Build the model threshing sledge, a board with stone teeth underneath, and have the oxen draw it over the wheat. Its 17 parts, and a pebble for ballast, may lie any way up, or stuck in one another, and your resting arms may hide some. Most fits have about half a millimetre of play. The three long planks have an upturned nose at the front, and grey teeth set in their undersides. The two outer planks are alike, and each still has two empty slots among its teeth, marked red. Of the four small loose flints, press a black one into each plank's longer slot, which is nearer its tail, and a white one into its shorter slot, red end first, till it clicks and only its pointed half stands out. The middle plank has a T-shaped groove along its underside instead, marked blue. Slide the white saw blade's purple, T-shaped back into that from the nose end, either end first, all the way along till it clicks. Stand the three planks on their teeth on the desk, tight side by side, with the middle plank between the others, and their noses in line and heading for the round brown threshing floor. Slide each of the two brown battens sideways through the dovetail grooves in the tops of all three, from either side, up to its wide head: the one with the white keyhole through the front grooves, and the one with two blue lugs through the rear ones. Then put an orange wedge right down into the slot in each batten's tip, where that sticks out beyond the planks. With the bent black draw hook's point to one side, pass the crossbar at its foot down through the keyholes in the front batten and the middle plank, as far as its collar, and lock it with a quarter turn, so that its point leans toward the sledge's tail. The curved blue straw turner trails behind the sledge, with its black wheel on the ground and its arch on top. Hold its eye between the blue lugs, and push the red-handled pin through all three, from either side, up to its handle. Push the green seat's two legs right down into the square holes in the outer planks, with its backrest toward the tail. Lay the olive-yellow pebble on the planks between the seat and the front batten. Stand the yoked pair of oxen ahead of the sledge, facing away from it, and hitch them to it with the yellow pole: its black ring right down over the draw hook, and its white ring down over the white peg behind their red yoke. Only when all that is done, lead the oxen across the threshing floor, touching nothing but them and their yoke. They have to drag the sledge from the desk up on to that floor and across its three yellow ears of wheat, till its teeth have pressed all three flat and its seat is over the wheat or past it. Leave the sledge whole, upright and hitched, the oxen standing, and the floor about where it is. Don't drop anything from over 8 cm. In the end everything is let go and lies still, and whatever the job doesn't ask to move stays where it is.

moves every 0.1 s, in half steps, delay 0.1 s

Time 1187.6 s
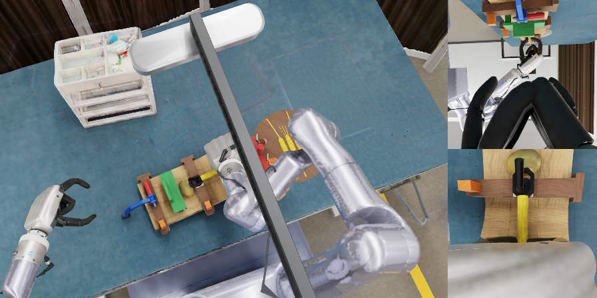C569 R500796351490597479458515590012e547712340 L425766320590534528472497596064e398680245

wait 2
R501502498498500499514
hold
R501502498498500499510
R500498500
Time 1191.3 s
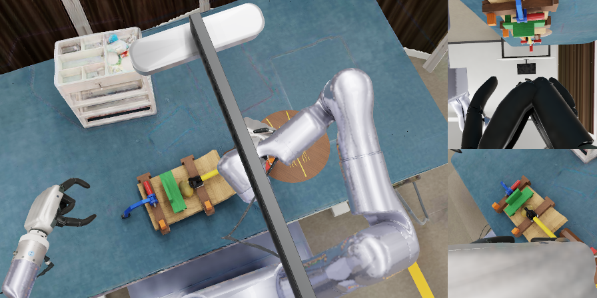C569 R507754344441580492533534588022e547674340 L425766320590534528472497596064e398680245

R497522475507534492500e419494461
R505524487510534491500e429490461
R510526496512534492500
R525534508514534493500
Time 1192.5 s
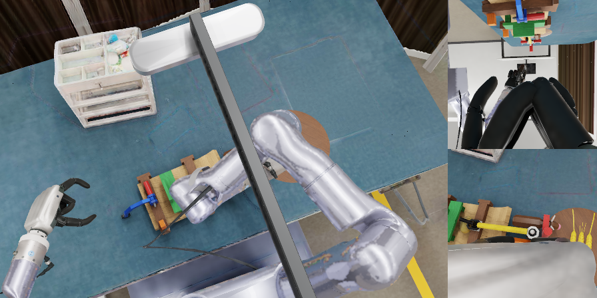C569 R521772352463580547584507554022e524686331 L425766320590534528472497596064e398680245

R514514512505508498500e490500492
R514514514507510499500
R514514512507510499500
R513514510504508500500
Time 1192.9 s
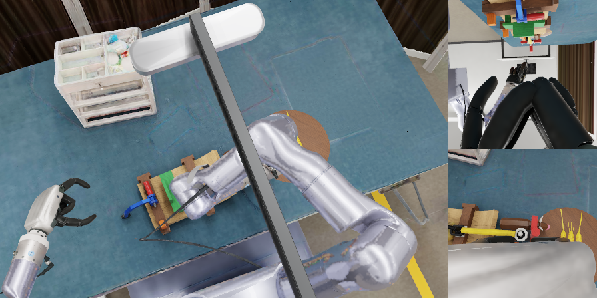C569 R524774354467578553587503549022e523688330 L425766320590534528472497596064e398680245

R512512509503508499500
R510510508503506497500
R510510508503506497500
R510510508503506499500
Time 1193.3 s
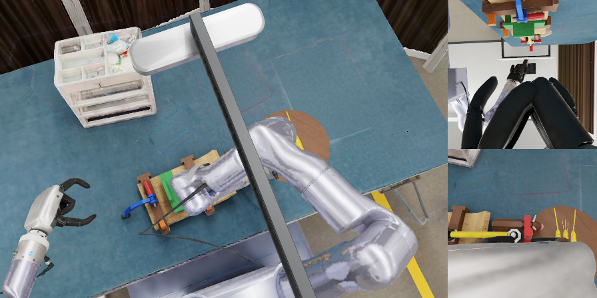C569 R526776356471577556589501545022e523691330 L425766320590534528472497596064e398680245

R509506506503504499500
R505504504e492498493
Re492496493
hold
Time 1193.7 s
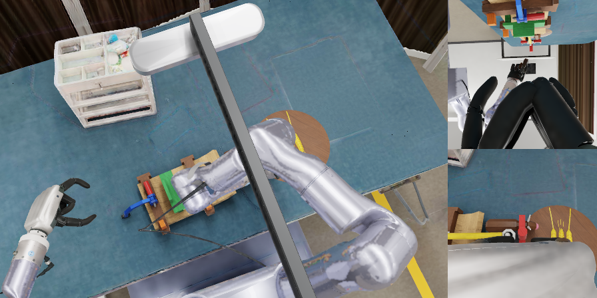C569 R528777357472577557590500543022e522692329 L425766320590534528472497596065e398680245

hold
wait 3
R497526503
R496548505
R499554504
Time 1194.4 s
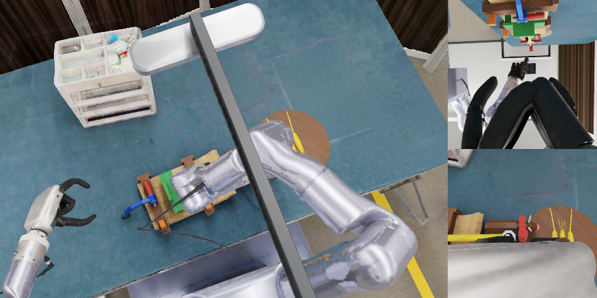C569 R527782358472577558590500543022e521694328 L425766320590534528472497596065e398680245

R501532503
R498524506
R496524511
R496524511
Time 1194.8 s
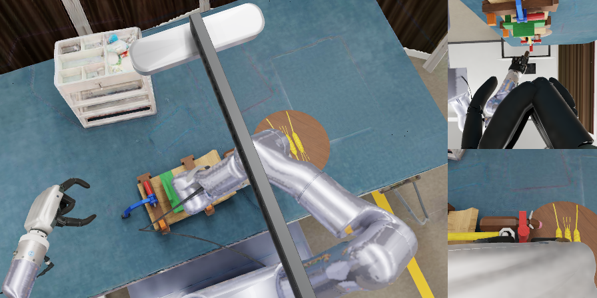C569 R526787359472577558590500543022e520700327 L425766320590534528472497596065e398680245

R497518507
R499512504
R498512506
R497512507
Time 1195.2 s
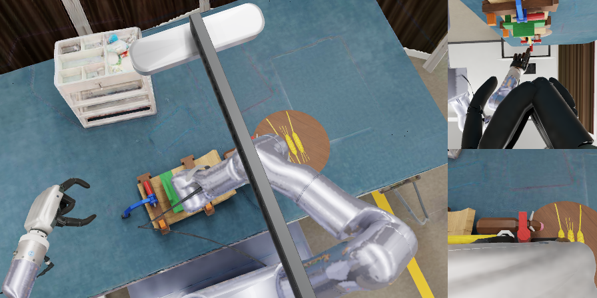C569 R525790361472577558590500543022e520702326 L425766320590534528472497596065e398680245

R497512507
R499510504
R500506500
hold
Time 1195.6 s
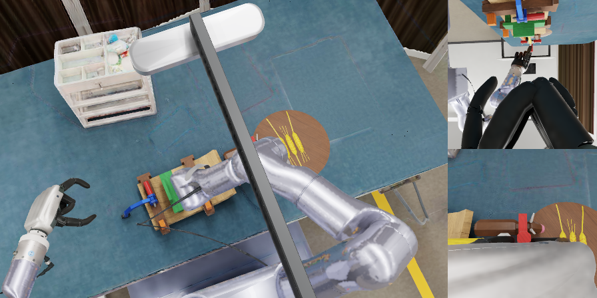C569 R525792362472577558590500543022e520704325 L425766320590534528472497596065e398680245

R500502500502500501495
R499504502502500501495
R499504502500500500488
R501502503500500500490
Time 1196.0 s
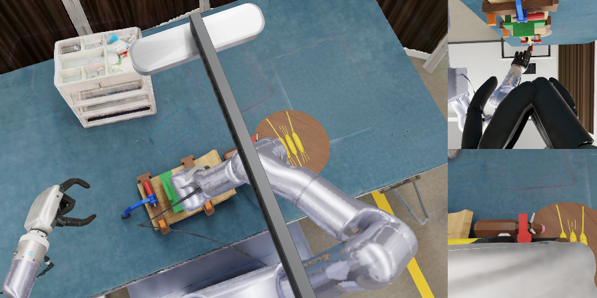C569 R525792362472576558590500543016e520704325 L425766320590534528472497596065e398680245

R501500498500500500487
R501500498500500500488
R501500498500500500488
R501500498500500500488
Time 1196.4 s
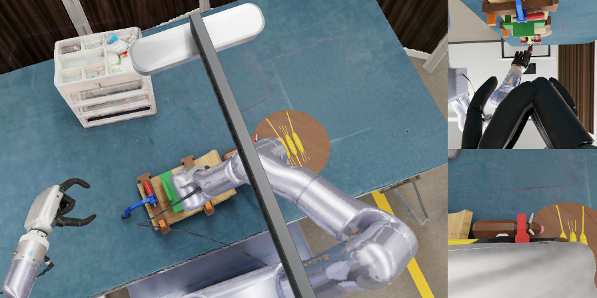C569 R525792362472576558590500543016e520705325 L425766320590534528472497596065e398680245

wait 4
R506496502501502496490
R511492504502504494490
R518490509
R521492513
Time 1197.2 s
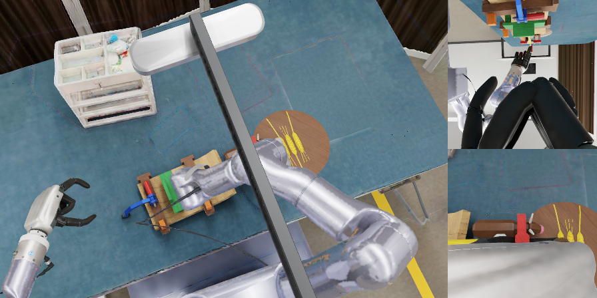C569 R526791362474577559591498542016e520704326 L425766320590534528472497596065e398680245

R522492515
R520494514
R519494516
R522496515
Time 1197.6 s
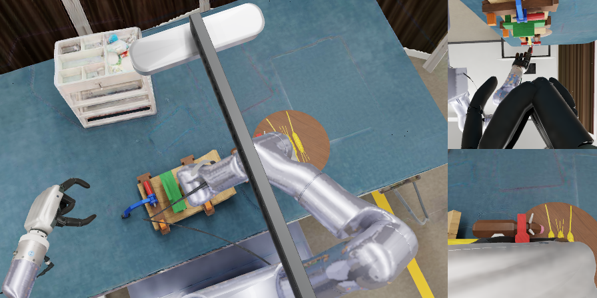C569 R530791364474577558591499542016e523703329 L425766320590534528472497596065e398680245

R526492517
R527492517
R527492519
R527494519
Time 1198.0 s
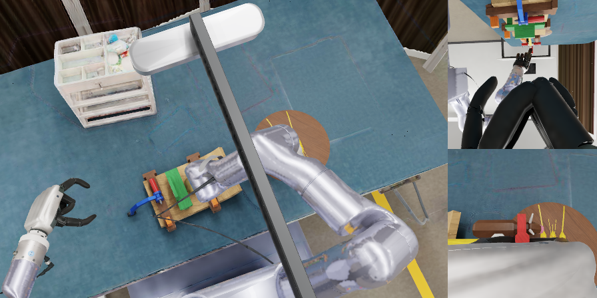C569 R535791366474577559591499542016e526701332 L425766320590534528472497596065e398680245

R527494517
R527494517
R529492518
R529492518
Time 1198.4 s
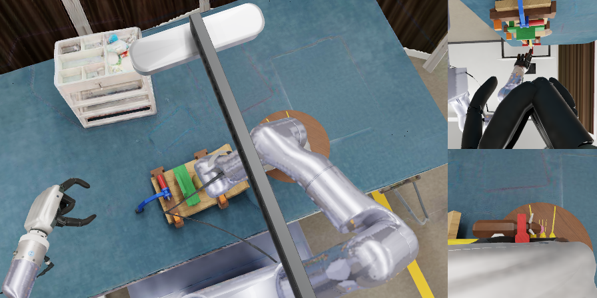C569 R540790369474577559591499542016e529700334 L425766320590534528472497596065e398680245

R529492518
R529494518
R529494518
R529494518
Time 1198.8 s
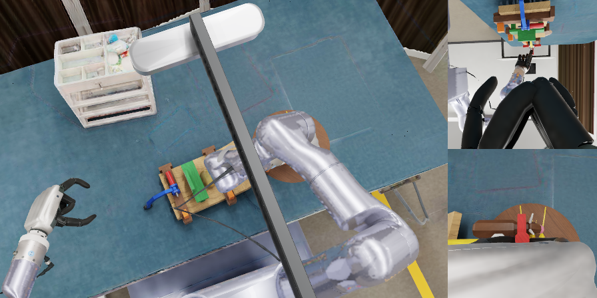C569 R545790371474577559591499542016e533698337 L425766320590534528472497596065e398680245

R529494518
R529494518
R529496518
R529496518
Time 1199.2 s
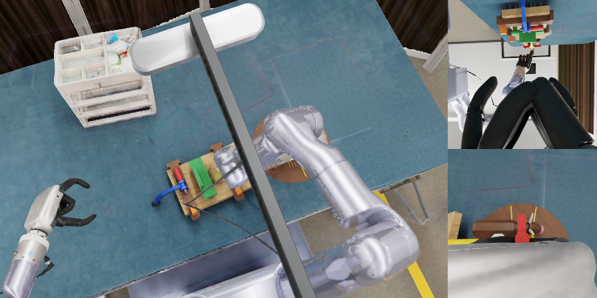C569 R550790374474577559591499542016e536697339 L425766320590534528472497596065e398680245

R529494518
R529494518
R529494518
R530494516
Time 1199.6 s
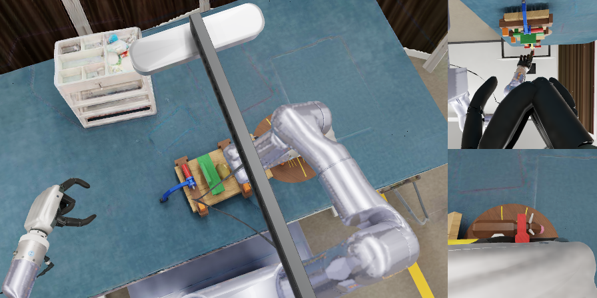C569 R555790376474577559591499542016e540696341 L425766320590534528472497596065e398680245

R529494518e528500511
R529494518e528500511
R530494516
R530494516
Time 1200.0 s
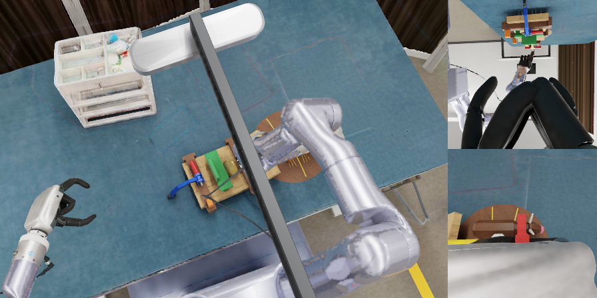C569 R560790379474577559591499542016e545696343 L425766320590534528472497596065e398680245

R530494516
R529494518
R521496513
R519494512
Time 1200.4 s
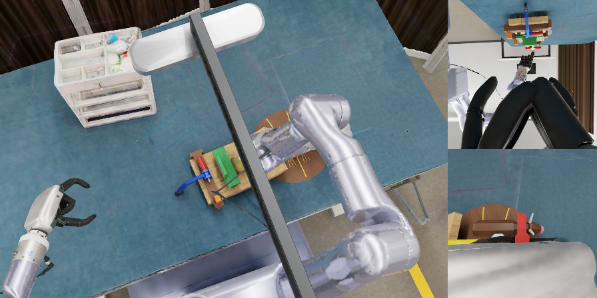C569 R565790381474577559591499541016e548695344 L425766320590534528472497596065e398680245

R519496512
R523494513
R518494509
R518492509
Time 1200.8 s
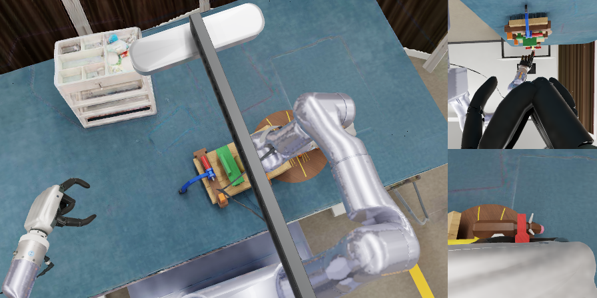C569 R567790382474577559591499542016e550695344 L425766320590534528472497596065e398680245

R517492511
R523492513
R521492513
R516492509
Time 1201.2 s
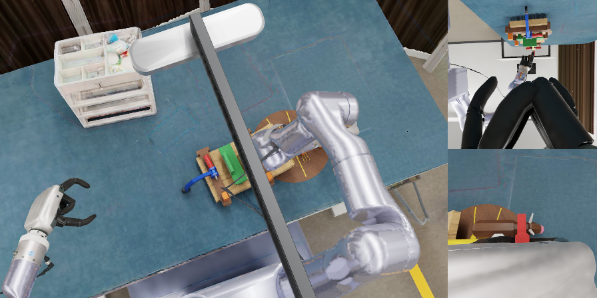C569 R569790383474577559591499542016e551694345 L425766320590534528472497596065e398680245

R510492506
R509494506
R509494506
R509494506
R509492506
R509492506
R508492507
R508492507
R508492507
R508492507
R508492507
R507494505
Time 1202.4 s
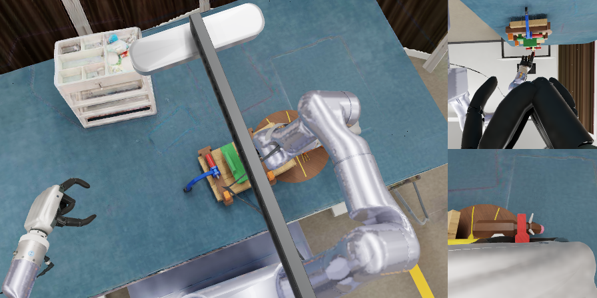C569 R570790384474577559591499542016e551694345 L425766320590534528472497596065e398680245

R506496502
R504498501
R504498501
R504498501
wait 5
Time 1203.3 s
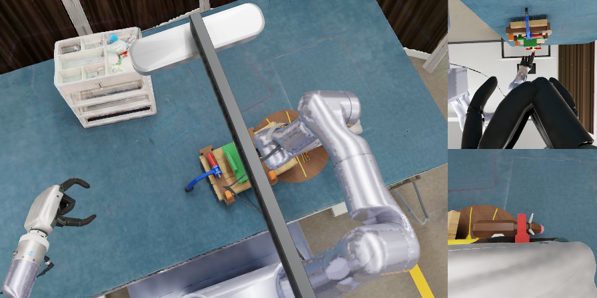C569 R571790384475576559591498541016e552694345 L425766320590534528472497596065e398680245

hold
R510500506
R520500510
R525500512
R522506511
R520506510
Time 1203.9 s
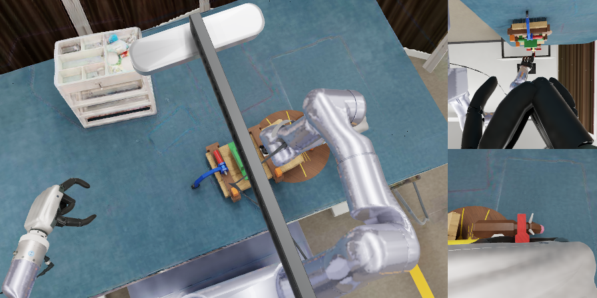C569 R576789387475576560591497541016e555694345 L425766320590534528472497596065e398680245

R522504511
R522504511
R522506511
R522506511
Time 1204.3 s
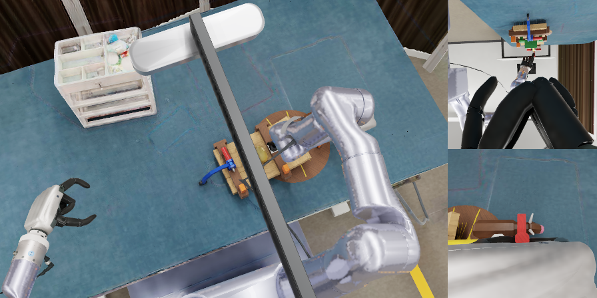C569 R581790389475576560591497541016e558693346 L425766320590534528472497596065e398680245

R523504512
R523504512
R521504513
R521504513
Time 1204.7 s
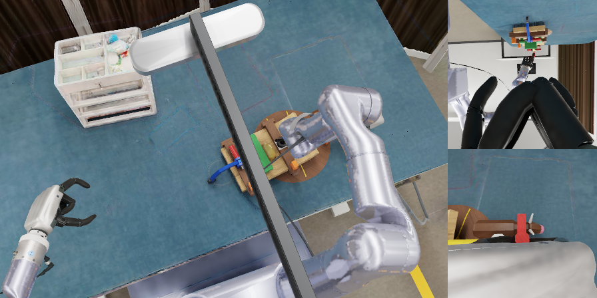C569 R586790391475576560591498541016e562693346 L425766320590534528472497596065e398680245

R523502512
R523502512
R523504513
R521504513
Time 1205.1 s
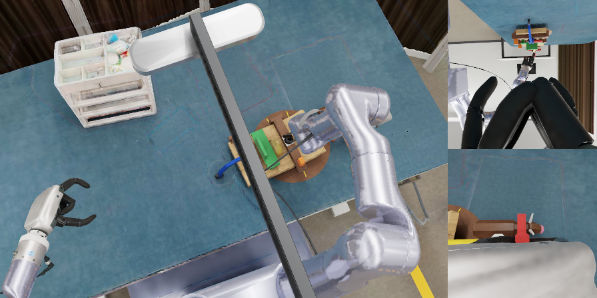C569 R592790394475576560591497541016e565693346 L425766320590534528472497596065e398680245

R522504511
R523502513
R523504513
R523502513
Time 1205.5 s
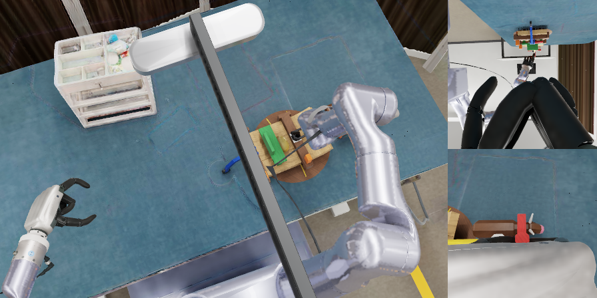C569 R598791397475576560591497541016e568693346 L425766320590534528472497596065e398680245

R522504511
R521502513
R521502513
R521504513
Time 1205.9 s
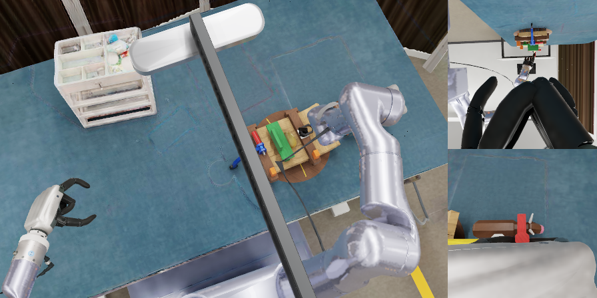C569 R602791399475576560591497541016e571693346 L425766320590534528472497596065e398680245

R523504513
R523504513
R523502513
R521502513
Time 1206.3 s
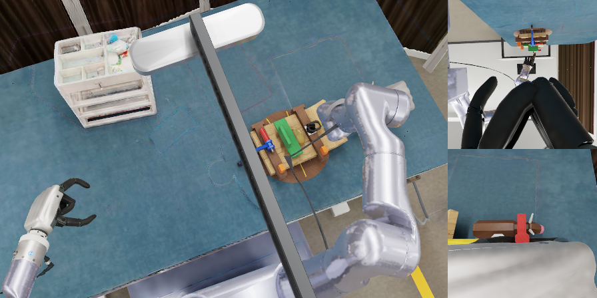C569 R608791402475576560591497541016e574693346 L425766320590534528472497596065e398680245

R521502513
R510502508e519504497
R509504506e516504498
R510504508
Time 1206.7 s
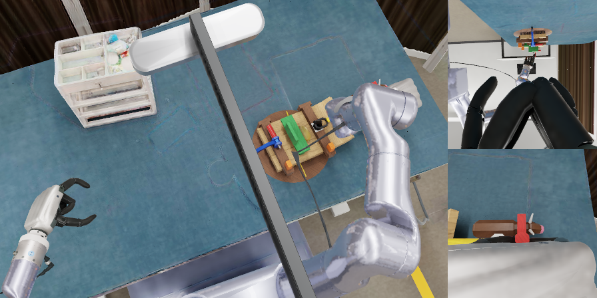C569 R611791403475576560591497541016e577694345 L425766320590534528472497596065e398680245

R508502507
R506504507
R505506509
R502506505
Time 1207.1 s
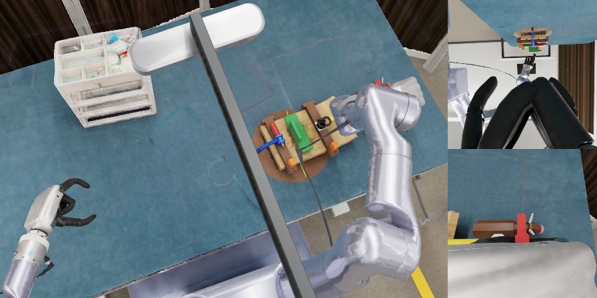C569 R614791405476576560591497541016e578695345 L425766320590534528472497596065e398680245

R503508503
R505508504
R503506503
R497506503
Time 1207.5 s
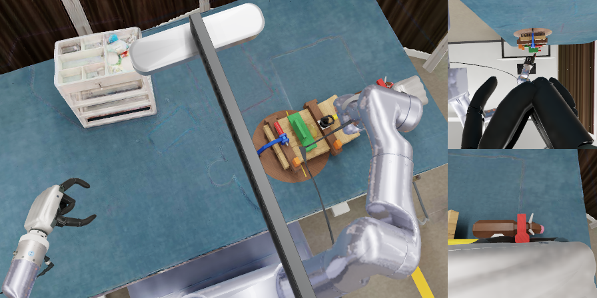C569 R616791405476576560591497541016e579695345 L425766320590534528472497596065e398680245

R493506501
R494506500
R494506500
R494506500
R494506500
R494506500
R494506500
R494504500
R494504498
R494504498
R494504498
R494504498
R494504498
R496504499
R496504499
R496502499
R496502499
R496504499
R496504499
R496502499
R496502499
R496502499
R496504499
R504500501
R511496504
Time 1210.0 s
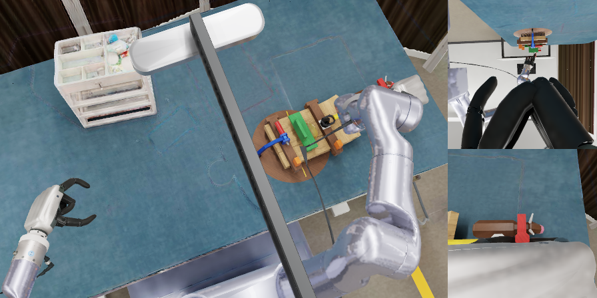C569 R616792406475576560591497541016e580695345 L425766320590534528472497596065e398680245

R518496509
R525496512
R532494513
R535494514
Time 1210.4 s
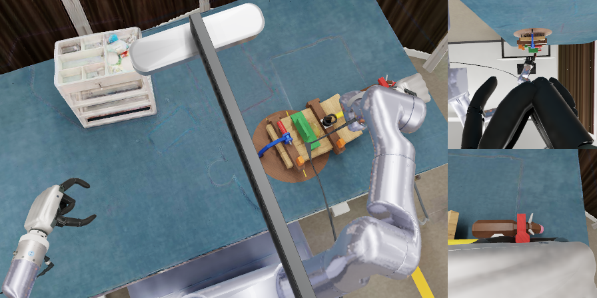C569 R618792408473576559591499542016e581696344 L425766320590534528472497596065e398680245

R535494514
R533494513
R530494512
R528494511
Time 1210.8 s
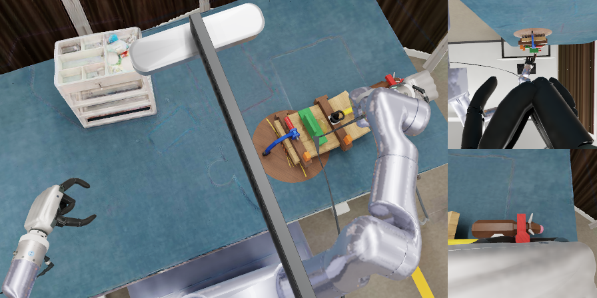C569 R624792410474576559591499542016e583697344 L425766320590534528472497596065e398680245

R522494509
R520494508
R518496509
R520496508
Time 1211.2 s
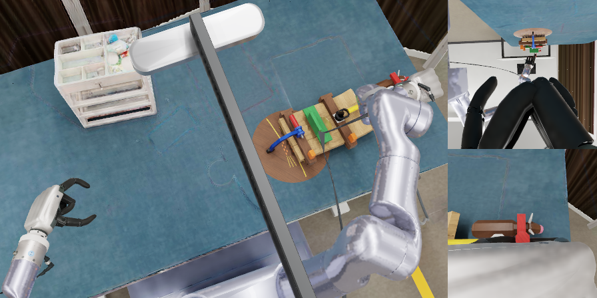C569 R627792411474576559591499542016e585698343 L425766320590534528472497596065e398680245

R520496508
R520498508
R515498506
R508496501
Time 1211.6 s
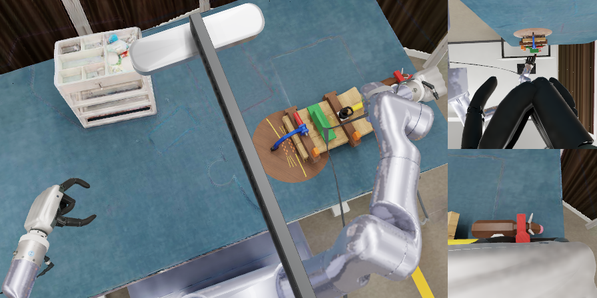C569 R629792413474576559591498542016e585699343 L425766320590534528472497596065e398680245

R506496500
R506496500
R504496500
R504496500
R506496500
R506496502
R504498501
R504496501
R506496500
R504496500
R504496500
R506496502
R506496502
R504496501
R511494504
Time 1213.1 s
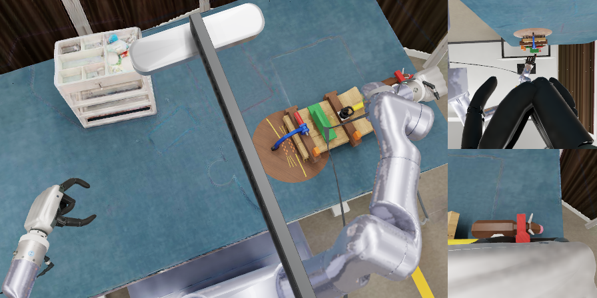C569 R630792413474576559591498542016e586699343 L425766320590534528472497596065e398680245

R517492507
R517492507
R517492507
R518492509
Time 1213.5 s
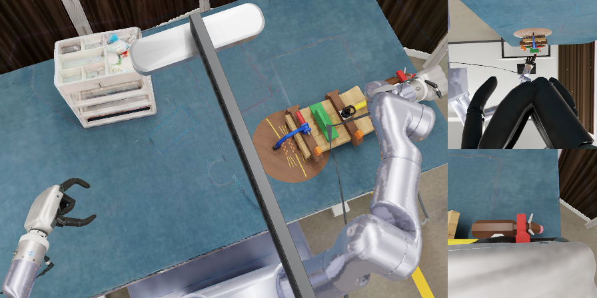C569 R631792413474577559591499542016e586700342 L425766320590534528472497596065e398680245

R518494509
R510498506
R506500502
R506498502
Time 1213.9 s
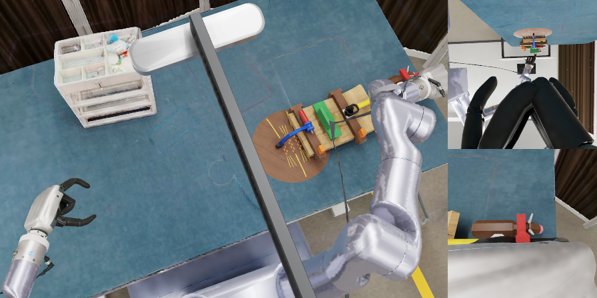C569 R633792414474577559591498542016e587701342 L425766320590534528472497596065e398680245

R506498502
R504498501
R504496501
R504496501
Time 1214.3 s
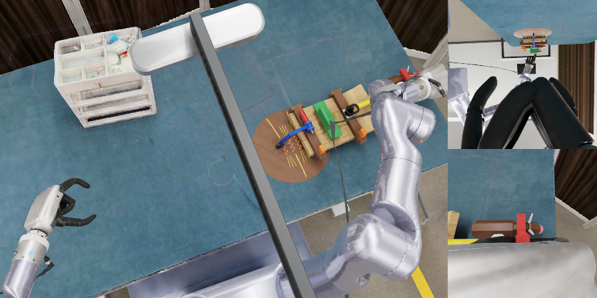C569 R633792414474576559591498542016e587701342 L425766320590534528472497596065e398680245

R504496501
R504498501
R504498501
R504496501
R504496501
R502498501
R502498501
R504496501
R500498500
R496500499
R498502499500500500514
hold
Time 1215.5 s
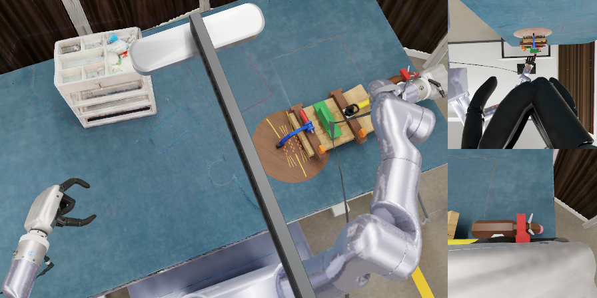C569 R633792414475576560591498541016e587701342 L425766320590534528472497596065e398680245

R497500501500500500507
hold
R498502499500500500508
R498500499500500500508
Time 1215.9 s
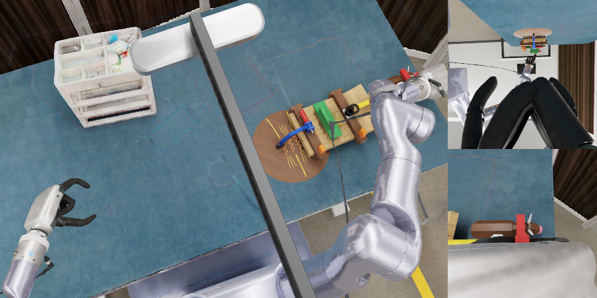C569 R634792414475576560591498541020e587701342 L425766320590534528472497596065e398680245

R498500499500500500505
hold
R501488492
R505476483
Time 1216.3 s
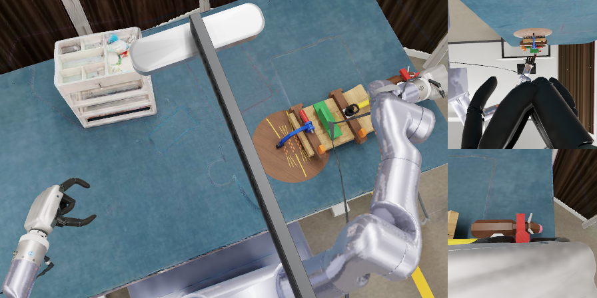C569 R633792413475576560591498541022e587699342 L425766320590534528472497596065e398680245

R513466479
R511464478
R520468476
R531468476
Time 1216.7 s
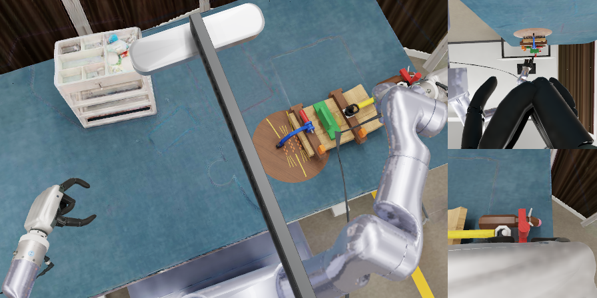C569 R636785408475576560591498541022e590692342 L425766320590534528472497596065e398680245

R534480479
R527490487
R517498490
R514496493
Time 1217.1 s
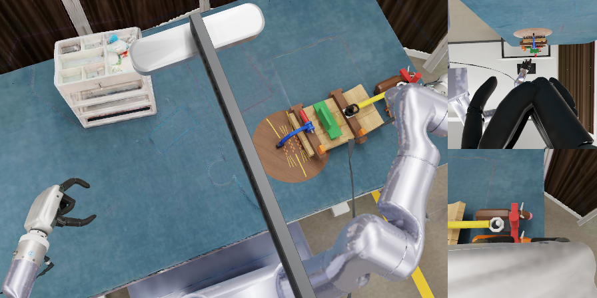C569 R642782405475576560591497541022e593687340 L425766320590534528472497596065e398680245

R514498493
R513498494
R512498492
R511498494
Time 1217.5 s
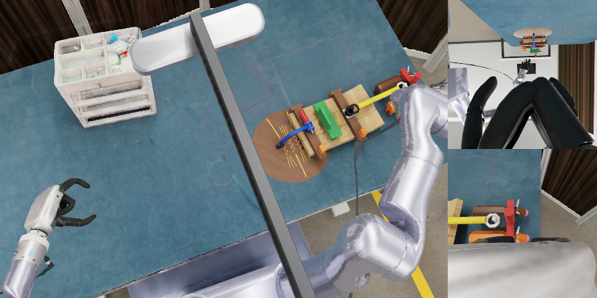C569 R644781404475576560591497541022e595687339 L425766320590534528472497596065e398680245

R509498495
hold
hold
hold
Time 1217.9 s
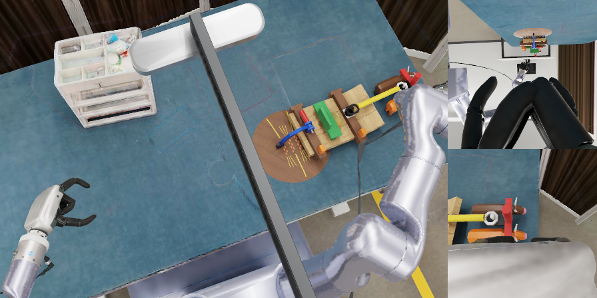C569 R646781403475576560591497541022e595686339 L425766320590534528472497596065e398680245

hold
hold
hold
hold
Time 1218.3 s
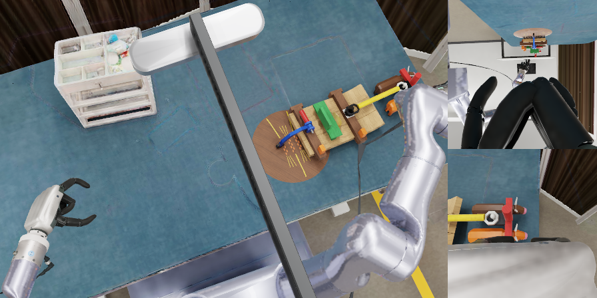C569 R645781403475576560591498541022e595686339 L425766320590534528472497596065e398680245

hold
hold
hold
hold
